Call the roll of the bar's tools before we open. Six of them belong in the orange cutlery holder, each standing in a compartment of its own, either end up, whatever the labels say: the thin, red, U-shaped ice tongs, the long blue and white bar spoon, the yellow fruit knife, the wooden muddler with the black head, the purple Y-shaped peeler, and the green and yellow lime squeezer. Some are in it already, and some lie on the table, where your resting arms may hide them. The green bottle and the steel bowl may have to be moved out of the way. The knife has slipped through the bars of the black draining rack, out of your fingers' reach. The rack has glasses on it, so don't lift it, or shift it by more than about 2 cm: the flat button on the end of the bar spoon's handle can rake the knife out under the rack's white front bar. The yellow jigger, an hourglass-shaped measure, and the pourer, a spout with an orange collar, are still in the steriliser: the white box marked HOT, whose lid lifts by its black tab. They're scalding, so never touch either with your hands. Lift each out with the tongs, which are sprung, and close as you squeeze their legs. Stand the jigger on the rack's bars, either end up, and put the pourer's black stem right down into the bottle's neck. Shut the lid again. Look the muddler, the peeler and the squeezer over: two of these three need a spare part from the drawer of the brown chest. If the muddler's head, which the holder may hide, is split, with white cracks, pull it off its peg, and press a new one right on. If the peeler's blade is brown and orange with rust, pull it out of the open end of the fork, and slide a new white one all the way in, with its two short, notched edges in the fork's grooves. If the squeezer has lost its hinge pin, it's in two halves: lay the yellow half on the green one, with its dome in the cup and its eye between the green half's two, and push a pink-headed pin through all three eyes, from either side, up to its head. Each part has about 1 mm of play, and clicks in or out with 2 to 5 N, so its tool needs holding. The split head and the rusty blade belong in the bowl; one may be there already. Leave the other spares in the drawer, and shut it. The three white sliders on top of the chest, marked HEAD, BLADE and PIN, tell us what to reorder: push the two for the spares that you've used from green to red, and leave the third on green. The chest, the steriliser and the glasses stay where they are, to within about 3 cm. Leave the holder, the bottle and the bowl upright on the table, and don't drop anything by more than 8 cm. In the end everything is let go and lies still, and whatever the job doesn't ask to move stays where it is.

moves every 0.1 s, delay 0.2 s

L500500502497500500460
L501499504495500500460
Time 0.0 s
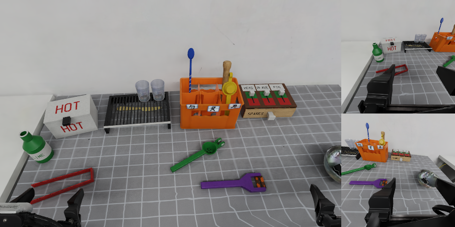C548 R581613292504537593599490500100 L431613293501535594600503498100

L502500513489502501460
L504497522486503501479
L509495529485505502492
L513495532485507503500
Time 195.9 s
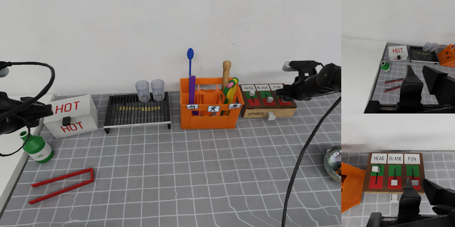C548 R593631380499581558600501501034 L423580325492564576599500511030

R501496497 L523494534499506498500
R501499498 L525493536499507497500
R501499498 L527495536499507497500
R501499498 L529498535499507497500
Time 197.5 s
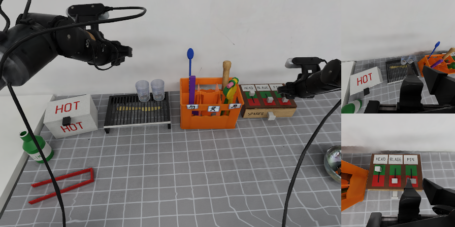C548 R593628379499581558600501501034 L460579368517567573598494483030

L539514521499506498500
L539515519499506498500
L540516518499506498500
L539517516499506498500
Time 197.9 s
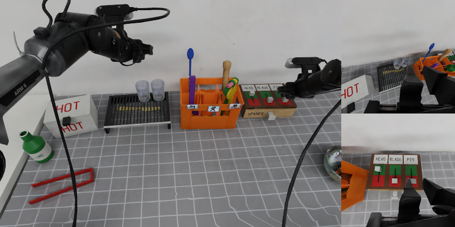C548 R593628379499581558600501501034 L472583375523567571597492476030

L540518514499506497500
L541519513499506497500
L540518512499506498500
L528512508499504499500
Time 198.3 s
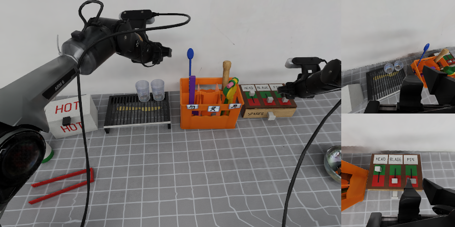C548 R593628379499581558600501501034 L485589381528567568595490470030

L524511505499504499500
L522512504499503499500
L522513503499503499500
L521514502499503499500
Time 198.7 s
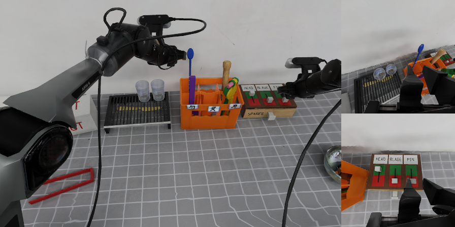C548 R593628379499581558600501501034 L494593384533567567593489466030

L519511502499503499500
L515507502
L513505501
L512505500499502499500
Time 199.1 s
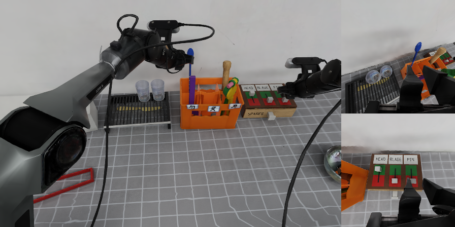C548 R593628379499581558600501501034 L500597385534567565592488463030

L511506500
L510507500
L510507500
L508505499
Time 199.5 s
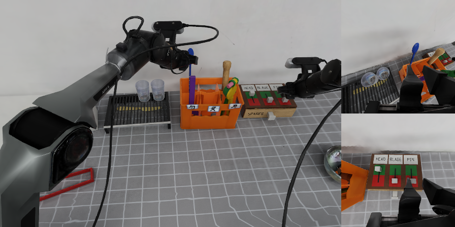C548 R593628379499581558600501501034 L503598385536567565592488462030

L505504498
L503503498
L502503499
L502503499
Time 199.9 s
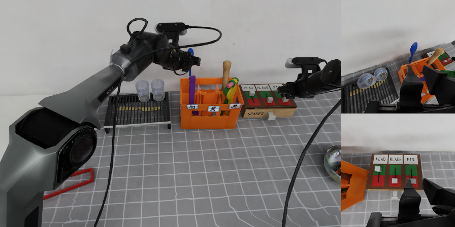C548 R593628379499581558600501501034 L505599386536567565591487462030

L502503499
L502503499
L501502499
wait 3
L502504504
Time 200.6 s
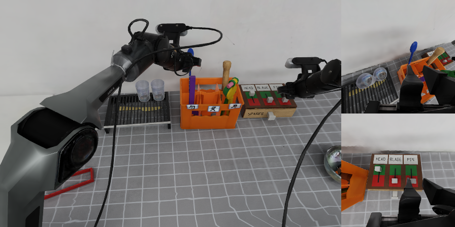C548 R593628379499581558600501501034 L505600385536567564591487462030

L504508508500499500500
L507514514500497500500
L509517516500495501500
L508517516501495501500
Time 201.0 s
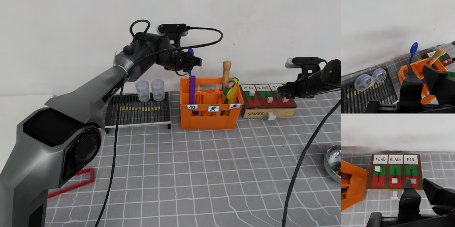C548 R593628379499581558600501501034 L506601387536567565592487462030

L505512512501496501500
L504509510
L503506509
L502505508500499501500
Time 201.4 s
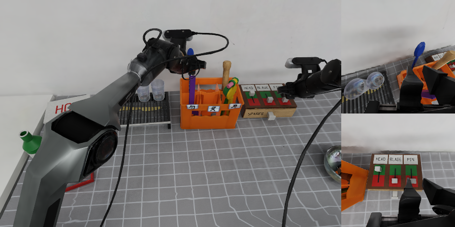C548 R593628379499581558600501501034 L509607392533567566593487467030

L502505507
L501505505500498501500
L501505505
L502505505
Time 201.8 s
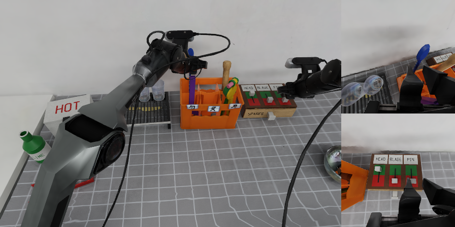C548 R593628379499581558600501501034 L510609395532567567594487468030

L502504505
L501503503
hold
hold
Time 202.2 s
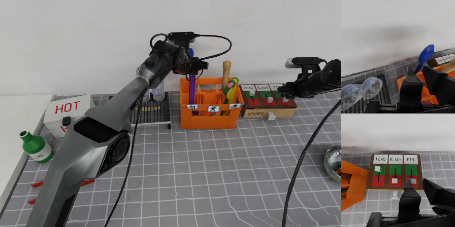C548 R593628379499581558600501501034 L511611396531567567594488469030

hold
hold
hold
hold
L499499500500500500470
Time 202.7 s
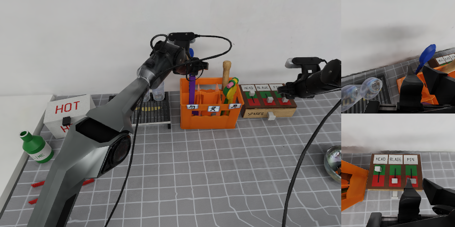C548 R593628379499581558600501501034 L511611396531567567594488469030

L499499500500500500470
L499499500500500500486
L500499500500500500495
L500499500500500500495
